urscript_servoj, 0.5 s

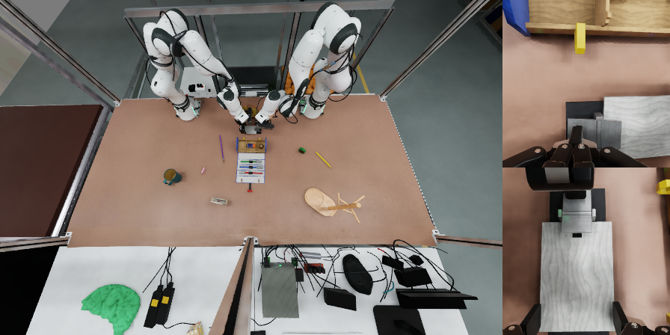R joints 77 21 -1 -141 34 174 -45, 163 -36 12, 1 23 -97, 100 -4 0, 73. L joints -54 16 -14 -151 -13 176 -53, 169 88 22, -1 -21 -98, -4 -98 21, 0. Camera 859 38 1039, -33 -2 -94, 0 100 -2
servoj([1.3364, 0.3601, -0.0241, -2.4679, 0.5932, 3.0411, -0.7931]) # right
rq_move(45) # right
servoj([-0.9457, 0.2757, -0.2493, -2.6356, -0.2196, 3.0690, -0.9272]) # left
rq_move(255) # left

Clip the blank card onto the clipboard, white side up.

servoj([1.3363, 0.3654, -0.0240, -2.4612, 0.5932, 3.0412, -0.7927]) # right
rq_move(0) # right
servoj([-0.9356, 0.2083, -0.2620, -2.6503, -0.2302, 3.0122, -0.9296]) # left
